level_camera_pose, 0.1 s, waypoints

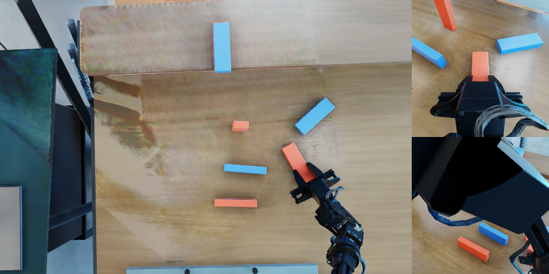R 175 827 -35, -37 66 66, 87 0 49, 29. Camera 845, -4 100 5, 100 4 0
R544707241463566566587500549029

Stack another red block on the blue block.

R542704241463566565587501549018
